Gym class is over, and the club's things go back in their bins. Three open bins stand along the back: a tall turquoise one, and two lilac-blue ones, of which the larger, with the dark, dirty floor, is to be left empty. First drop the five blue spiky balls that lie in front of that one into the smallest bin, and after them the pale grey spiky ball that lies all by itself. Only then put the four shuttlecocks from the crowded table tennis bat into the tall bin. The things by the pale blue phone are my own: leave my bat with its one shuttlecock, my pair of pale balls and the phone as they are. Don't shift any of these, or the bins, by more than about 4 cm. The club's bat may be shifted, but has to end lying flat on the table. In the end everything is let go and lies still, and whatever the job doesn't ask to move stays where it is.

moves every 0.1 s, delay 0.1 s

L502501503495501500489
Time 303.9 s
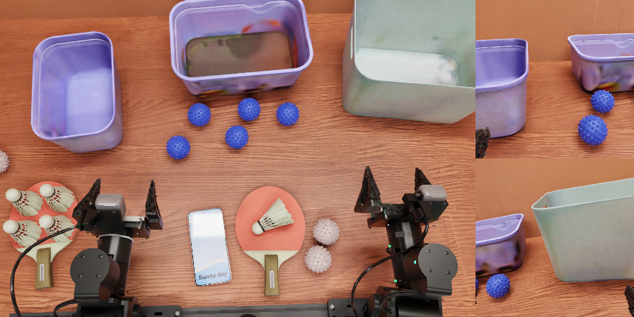C570 R573676310497502600599516503093 L450680307502511599600500498093

L504502506490501501489
L506501511485502501494
L508492514485503502500
L508491517484502502500
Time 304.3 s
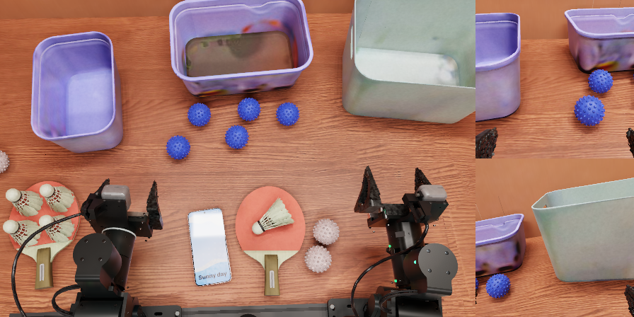C570 R573676310497502600599516503093 L452685308504527596600500495083

L509494518484503503500
L510499519483503503500
L510501520482503503500
L511503521482503503500
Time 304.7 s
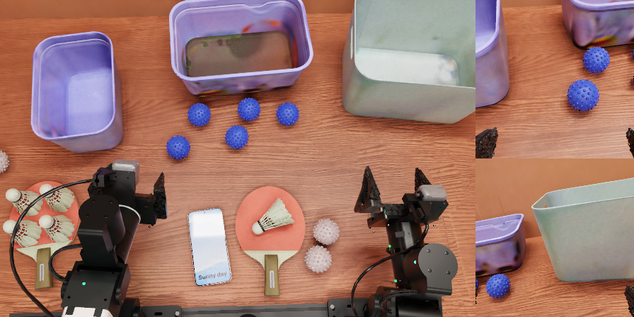C570 R573676310497502600599516503093 L455688313507549587600500491083

L512503522484503503500
L513504522484503503500
L514506523483503503500
L513506523485503502500
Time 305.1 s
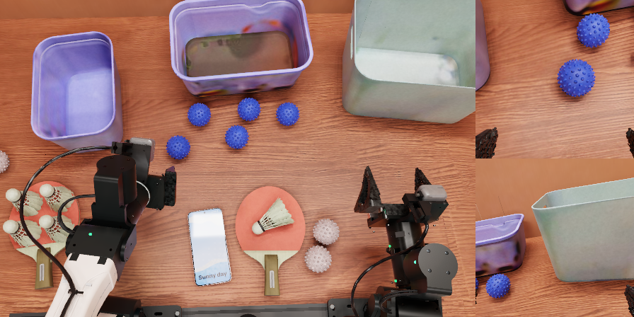C570 R573676310497502600599516503093 L459692318509568573599501487083

L512503522488502502500
L511502519490502501500
L508498514495501501500
L507497512497501500500
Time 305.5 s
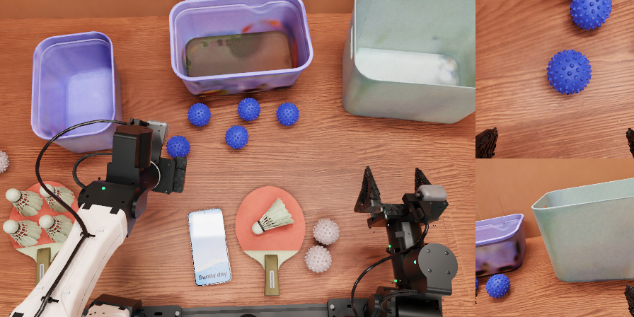C570 R573676310497502600599516503093 L462698323509582556599501483083

L507498511497501500500
L507499512496501500500
L508499511496501500500
L508499511496501500500
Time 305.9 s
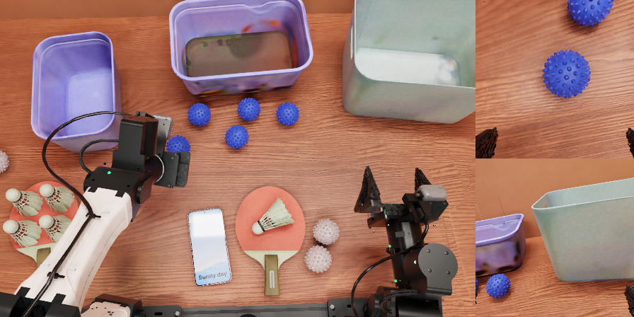C570 R573676310497502600599516503093 L463700325509586551598501482083

L508499511496501500500
L507499511497501500500
L506497509
L505495507
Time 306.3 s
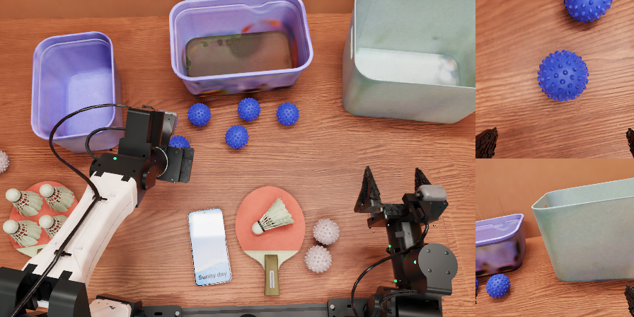C570 R573676310497502600599516503093 L465701327508589546598501481083

L504494506
L503494506
L503494506
L503496504
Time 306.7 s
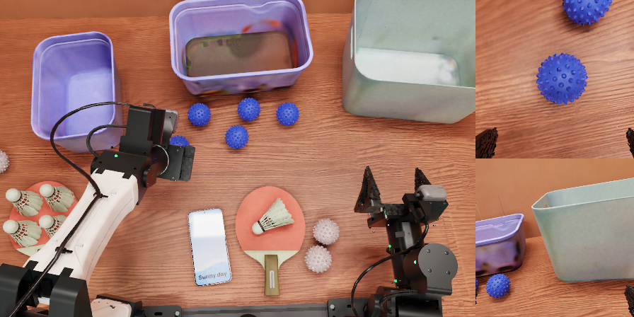C570 R573676310497502600599516503093 L465701328508589546598501481083

L502498502
hold
hold
hold
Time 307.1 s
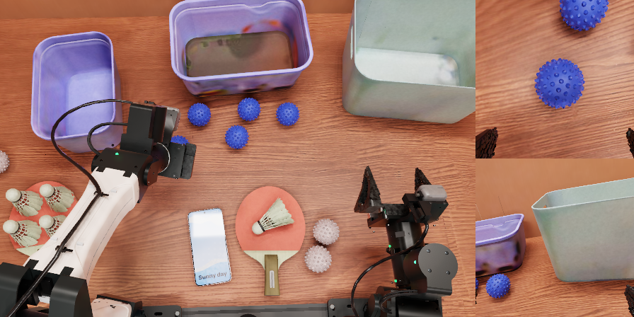C570 R573676310497502600599516503093 L466700328509588546598501480083

hold
L501513506
L502526513
L502524510
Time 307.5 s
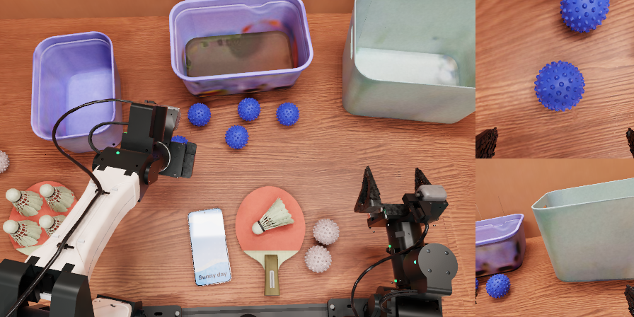C570 R573676310497502600599516503093 L466701330509588547598500481083

L501527505
L501525506
L501529505
L499523498497500501500
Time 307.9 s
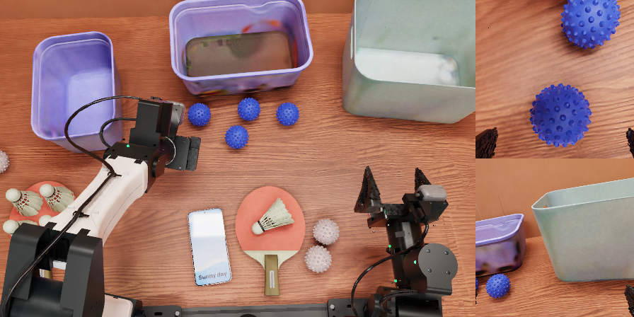C570 R573676310497502600599516503093 L467708336509587548598500481083

L499520497
L499518499
L500520498
L499519497
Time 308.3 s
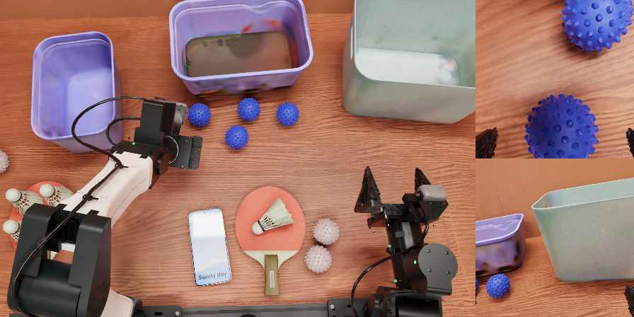C570 R573676310497502600599516503093 L468713338509588547598500481083

L499516497
L499515497
L499515497
L499514498
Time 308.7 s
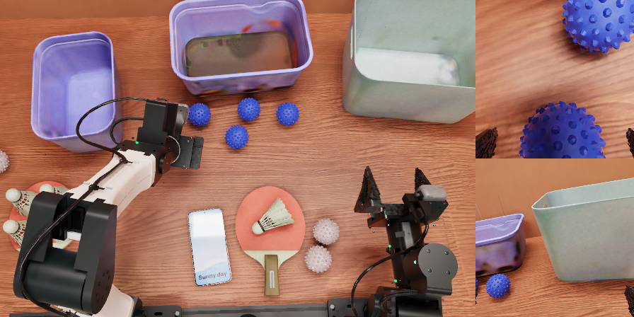C570 R573676310497502600599516503093 L468715339509588547598500481083

L499512496499500500494
L499508496499500500494
L499506495499500500489
L499507494499500500489
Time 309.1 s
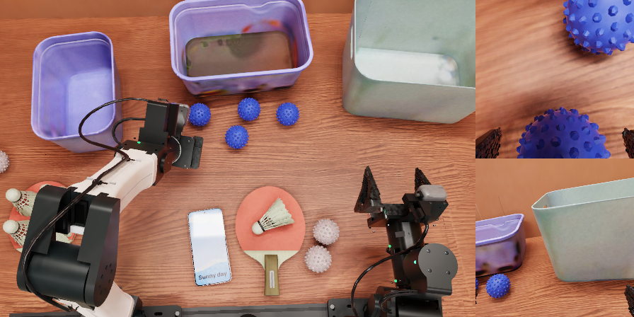C570 R573676310497502600599516503093 L468717340509588547598500481075

L498507494499500500489
L498507494498500500489
L498507494498500501489
L498505495499500501489
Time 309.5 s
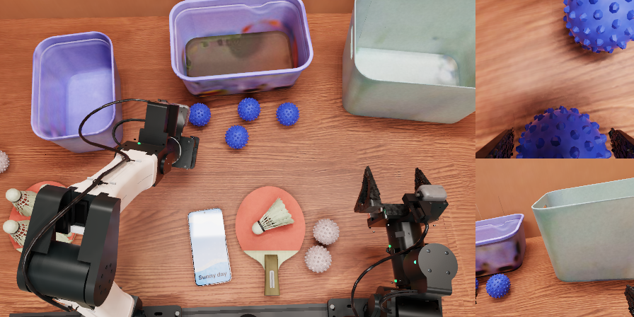C570 R573676310497502600599516503093 L468718339509588547598500481060

L499504496499500500489
L499502498499500500489
L499501498499500500494
L499502498499500500494
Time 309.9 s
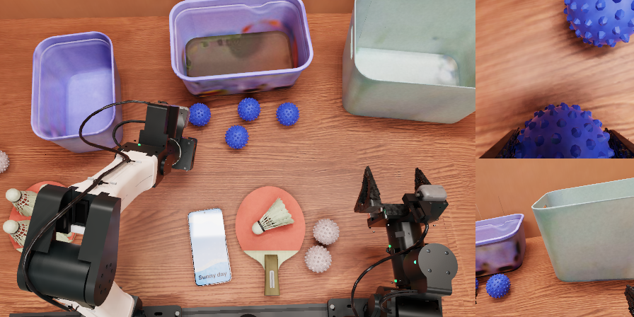C570 R573676310497502600599516503093 L468719339509588546598500481052

L499501499499500500494
L499501499499500500504
L499501498
L500501499
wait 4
L496485502500497500500
L493468504500493500500
L488446510502489500500
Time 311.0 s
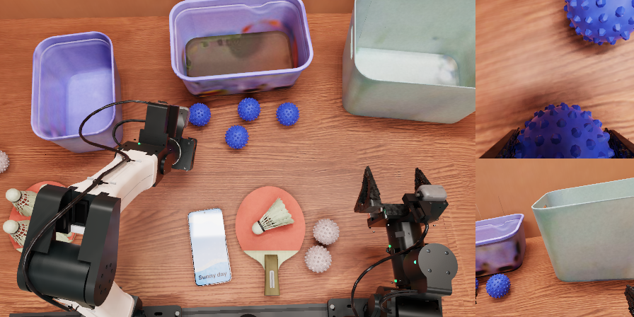C570 R573676310497502600599516503093 L467719337508590543598500481052

L485424522507486500500
L488429531513488499500
L482426532515486499500
L475428523510484500500
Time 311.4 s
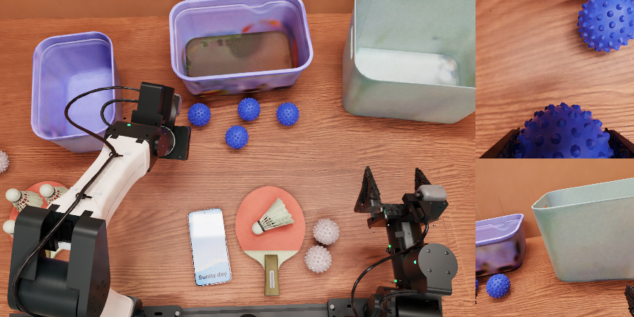C570 R573676310497502600599516503093 L465705337504592539600500490052

L464422525509481499500
L472434527513485499500
L467436525513485498500
L465448518508486497500
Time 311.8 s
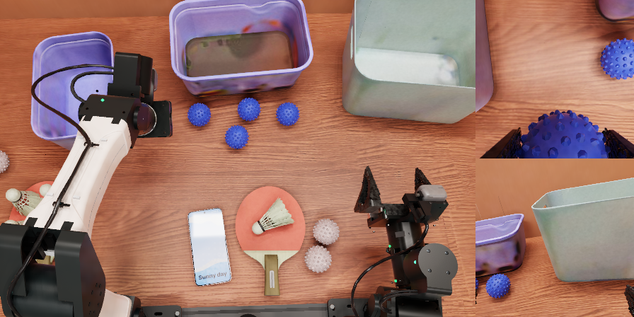C570 R573676310497502600599516503093 L457690341499592540600499505051

L458449521509485496500
L470463519508490496500
L471476516506491495500
L469481515504491494500
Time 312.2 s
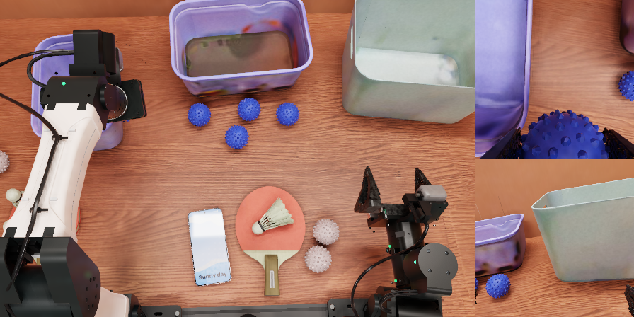C570 R573676310497502600599516503093 L445679345495590543598497518051

L461484517505489493500
L459486519505489493500
L460493519505490493500
L462499519504490493500
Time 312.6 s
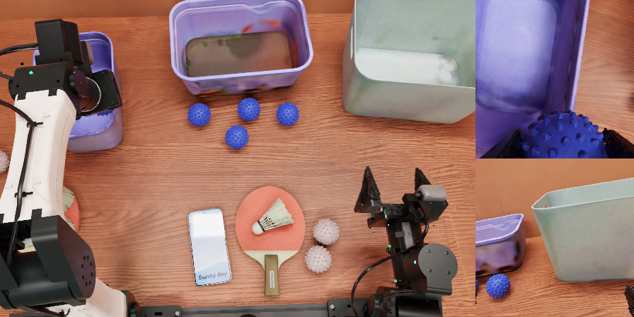C570 R573676310497502600599516503093 L433679348496591541595491530051

L466505519504491494500
L468509521504491495500
L474511522504492496500
L479509521504493498500
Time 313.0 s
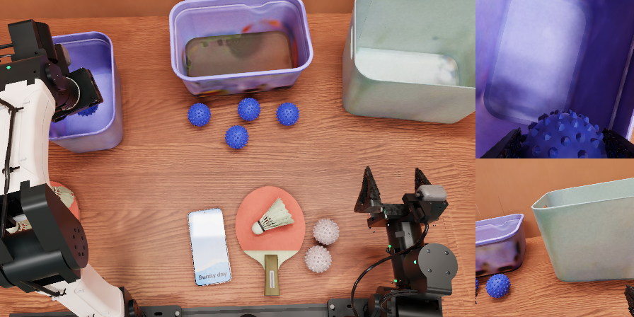C570 R573676310497502600599516503093 L422687351497593537591487539051

L484505520505495499500
L488496517506496500500
L488494516506496500500
L488493516506496501500
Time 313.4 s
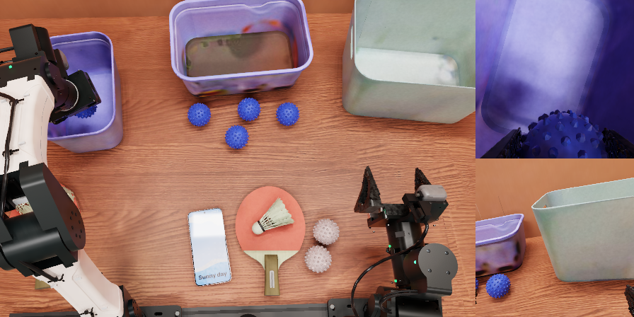C570 R573676310497502600599516503093 L420694353498594534589486543051

L488495516506497501500
L489495515506497501500
L489494515506497501500
L489494514505497501500
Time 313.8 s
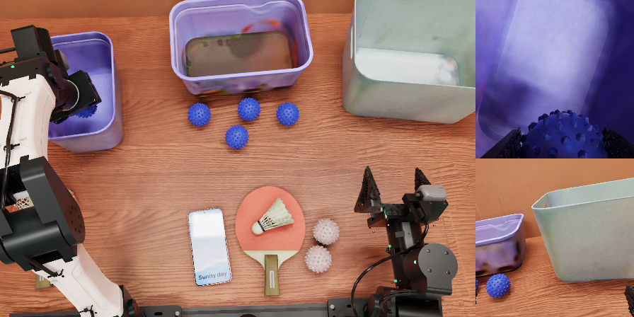C570 R573676310497502600599516503093 L419697355498594534588486544051

L489495513505497501500
L488494514505496502500
L489491513506497502500
L489489512506497502500
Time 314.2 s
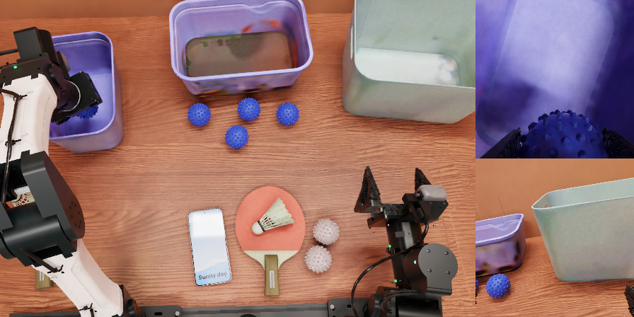C570 R573676310497502600599516503093 L418699355498594533588486545051

L490487512506497502531
L490487511506497502531
L490487511506497502517
L490487511506498502500
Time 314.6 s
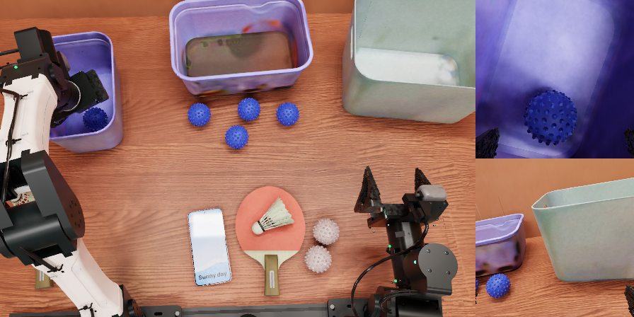C570 R573676310497502600599516503093 L418700356498594533588486546081

L492489508504498502500
L494492505503499501500
L497495503
L499497501
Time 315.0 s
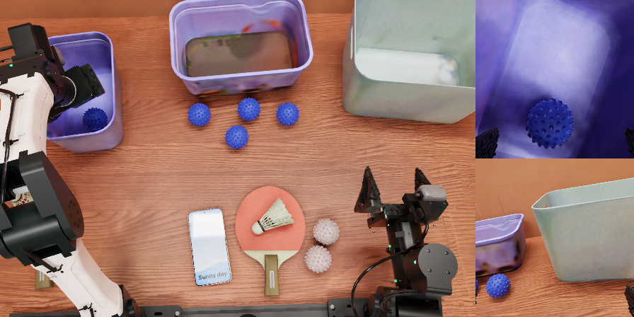C570 R573676310497502600599516503093 L416697358496593537587485547081

L500498501
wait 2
L504484497502503500500
L508470494504506499500
L521454489506512500500
L532441486509517501500
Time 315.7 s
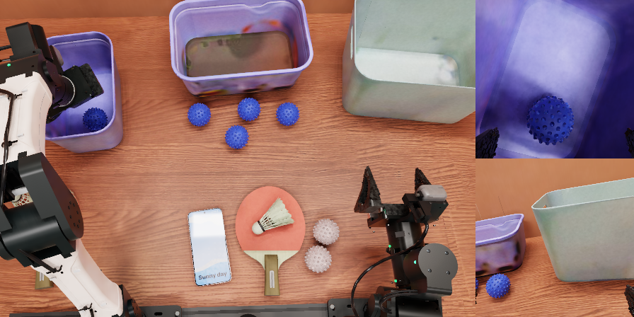C570 R573676310497502600599516503093 L416696358497593537587484547081

L540446487509519502500
L545461487507519503500
L550482486502519503500
L551496483499519503500
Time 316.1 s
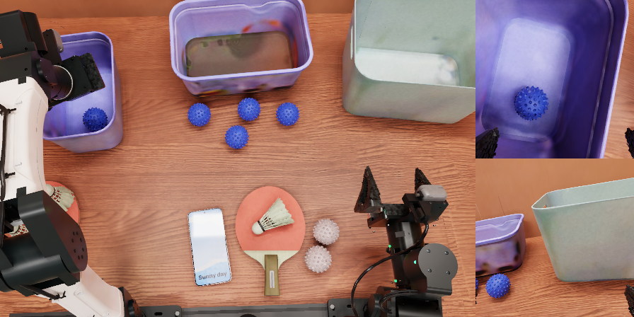C570 R573676310497502600599516503093 L425678355500588548593483532081

L549501482498518504500
L548502481498517505500
L546502482499516506500
L545504483500516506500
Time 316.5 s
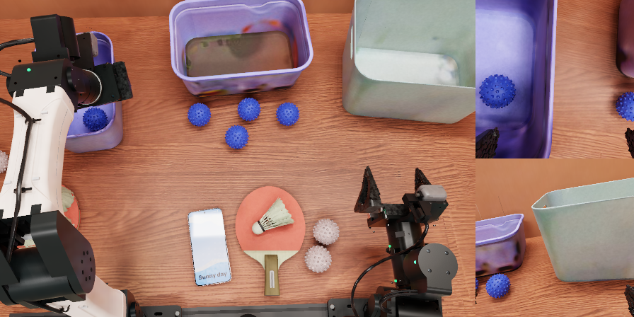C570 R573676310497502600599516503093 L440677352505588547598486516081

L542507484500515506500
L541510483500515506500
L540513483500514506500
L540514482500514506500
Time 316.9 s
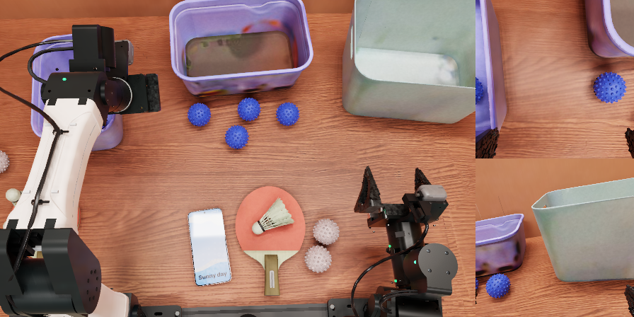C570 R573676310497502600599516503093 L452679349508588547599489503081

L539516482499514505500
L538517482499514505500
L537518482500514505500
L537518482500514505500
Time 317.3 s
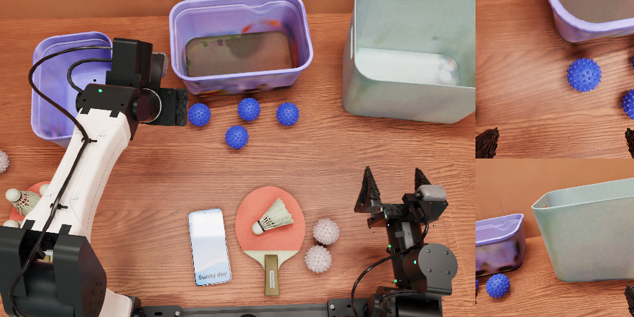C570 R573676310497502600599516503093 L466684346512588546599493489081

L536518482500514504500
L535519482500514504500
L535521481499513504500
L535523481499513504500
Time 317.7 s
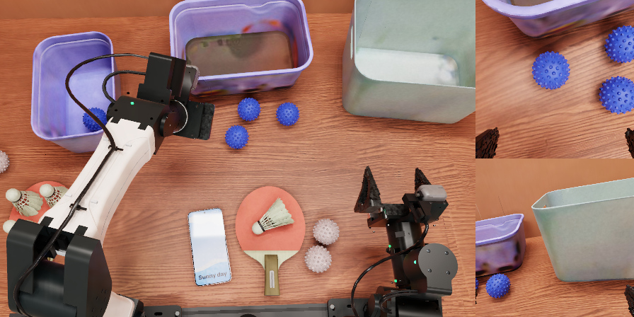C570 R573676310497502600599516503093 L478689343516588546597495476081

L523519484499510504500
L520521484498509504500
L519522485497509505500
L522524484497510505500
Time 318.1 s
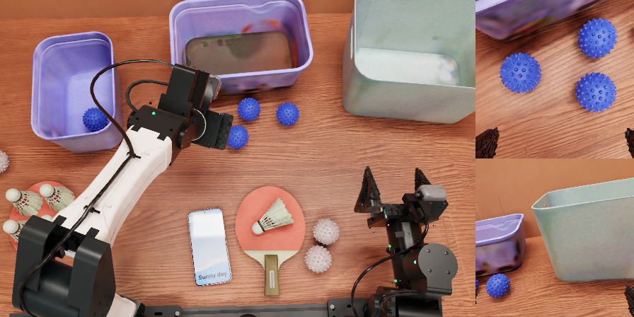C570 R573676310497502600599516503093 L487691341519586546594496467081

L515522486497508505500
L511521486497507504500
L510520487497506504500
L511520486497506504500
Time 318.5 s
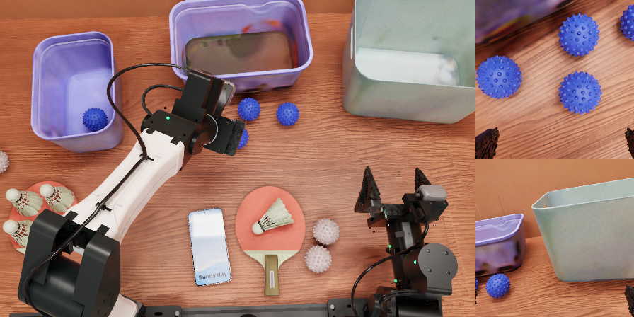C570 R573676310497502600599516503093 L492694340521586546593497462081

L510521486497506504500
L508519487497506504500
L508519487497506504500
L509519487497506504500
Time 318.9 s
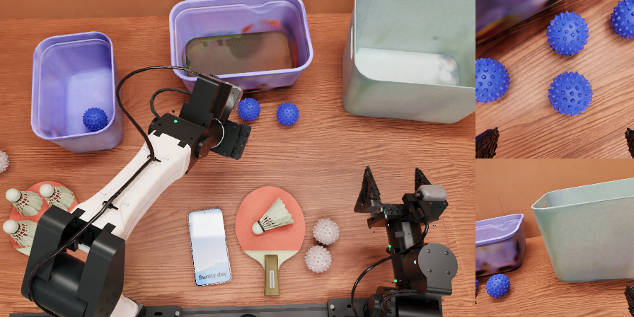C570 R573676310497502600599516503093 L494695339522586545592498460081

L508518486497506504500
L505517487497505504500
L502515488497504504500
L501515489497504504500
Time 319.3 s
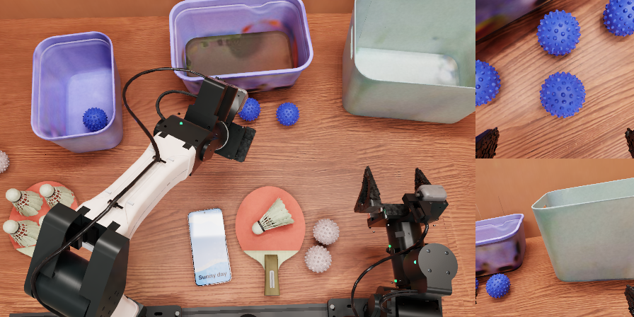C570 R573676310497502600599516503093 L497696339523586545590498457081

L501515489497504504500
L501515489497504504500
L501512491497503503500
L500506495498501502500
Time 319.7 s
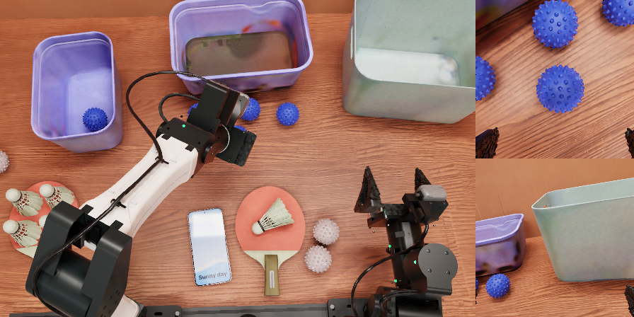C570 R573676310497502600599516503093 L497699337522588543589499455081

L500502497
L499501498
L499501498
L499501498
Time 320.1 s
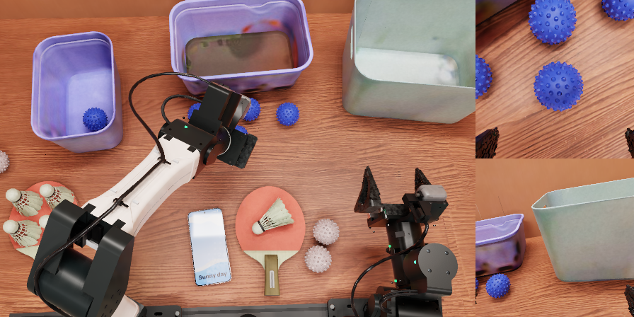C570 R573676310497502600599516503093 L497700336522588542589500455081

L499501498
hold
hold
hold
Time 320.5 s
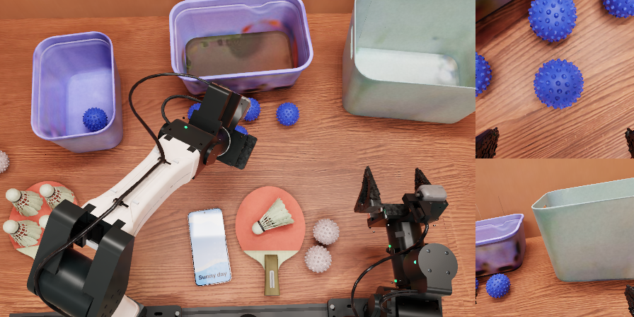C570 R573676310497502600599516503093 L497700336521588542589500455081

hold
L503512506
L505524513
L504523511
L504523510
L505518513
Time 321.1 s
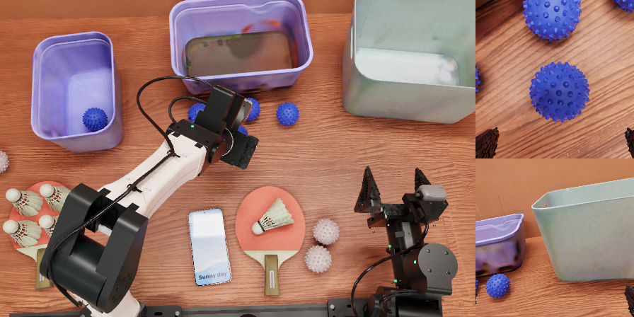C570 R573676310497502600599516503093 L498707338521589540589500455081

L506519514
L504512510
L504508510
L504505512503500499500
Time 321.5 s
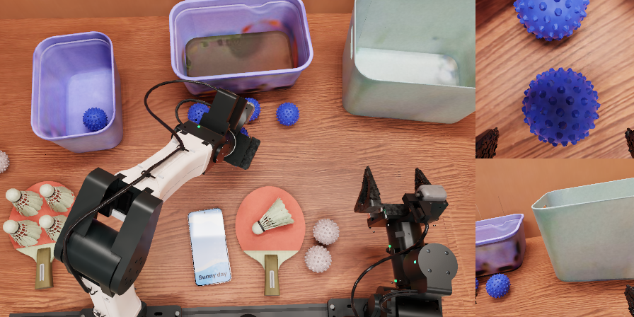C570 R573676310497502600599516503093 L499714340520590539589500455081

L505507512
L504506511
L504504511
L505502512503500498500
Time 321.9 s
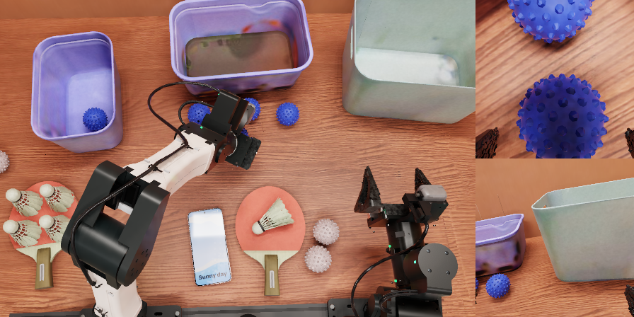C570 R573676310497502600599516503093 L500717341520590539589500455081

L505502513503500498500
L505502512503500499500
L504499511503500499494
L504495511503500498494
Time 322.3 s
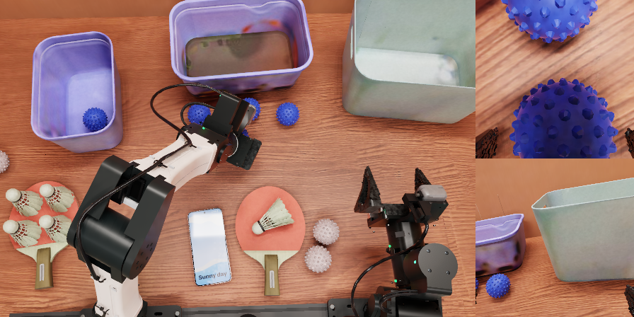C570 R573676310497502600599516503093 L500720342520590539589500455080

L505492511504500498489
L505492511503500498489
L504492511503500498489
L505492511503500498489
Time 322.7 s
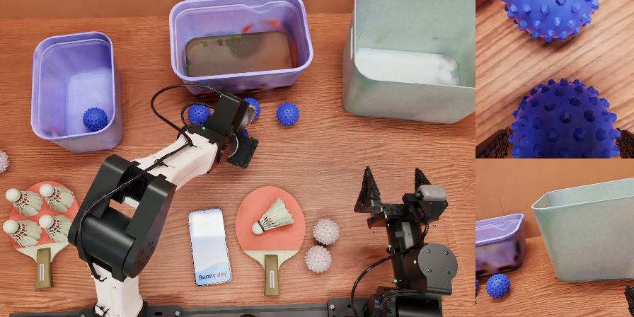C570 R573676310497502600599516503093 L500721342520590539589500455067

L504493510503500498489
L503496507502500499489
L501498504501500499489
L500500502500500500489
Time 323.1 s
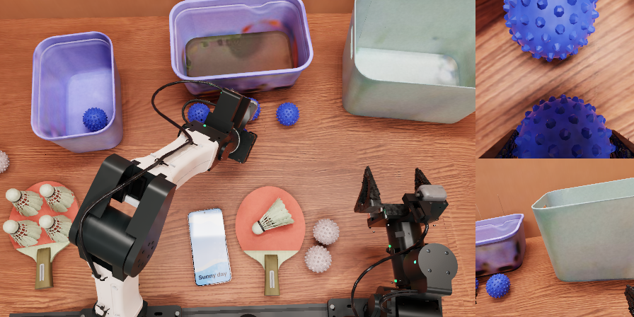C570 R573676310497502600599516503093 L501719344521589541589500455052

L500499501500500500489
L500499501500500500494
L500499500500500500494
L500499500500500500494
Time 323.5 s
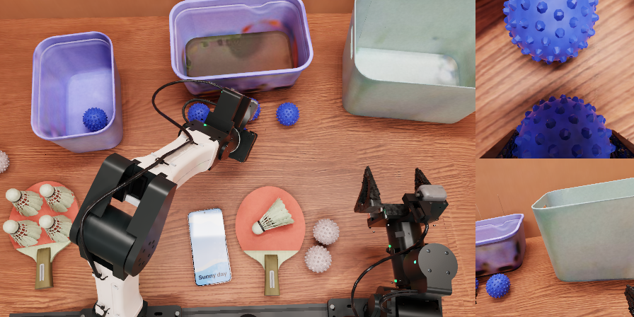C570 R573676310497502600599516503093 L501719345521589541589500455052

L500500500500500500504
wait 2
L492485501500496499500
L484471502500493499500
L472454507500488498500
L461438514503483495500
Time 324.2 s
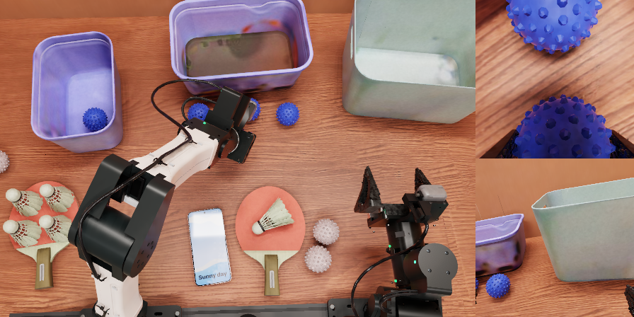C570 R573676310497502600599516503093 L500719343519590539589500455052

L453432522505480494500
L449436520504480494500
L448445518503481494500
L447451516502482494500
